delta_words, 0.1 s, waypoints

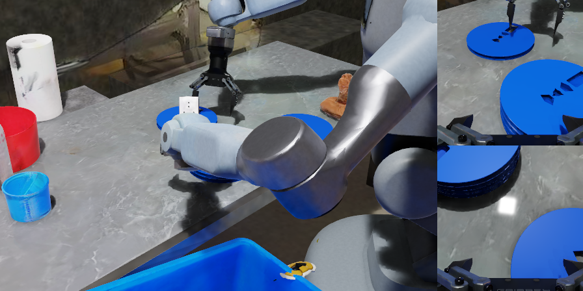R -17 699 1407, -12 91 -40, -96 0 28, 103. L -56 662 1135, -1 58 82, 100 0 1, 103. Camera 742, 0 50 87, 100 0 0

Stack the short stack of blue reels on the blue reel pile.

R left 5 down 1 away 24 ccw 1 open 1 L left 23 up 1 away 9 tipaway 1 close 1
